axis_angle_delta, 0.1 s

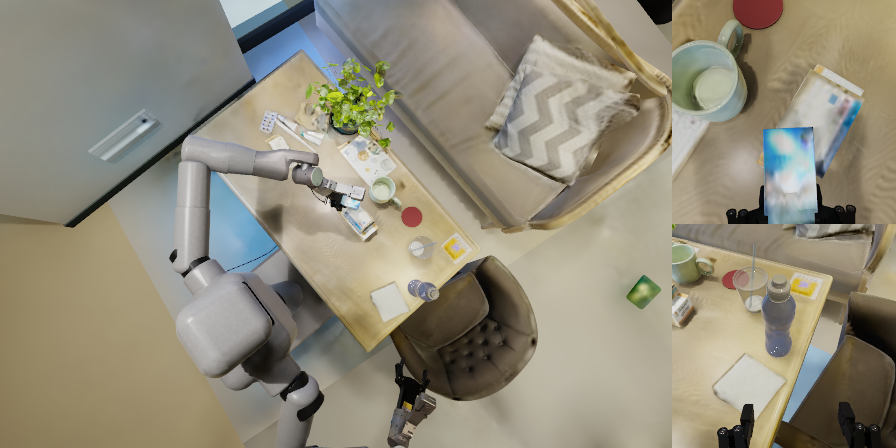R 253 -447 307, 75 29 -59, 35 -94 -1, 70. L 474 112 160, 27 -42 -86, -84 -54 0, 33. Camera 275 -44 1366, 10 9 -99, 74 -67 1

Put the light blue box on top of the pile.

left position: 0.3 -1.2 0.1; rotation: 0.00 0.00 -1.00 6.9; gripper: 2.7
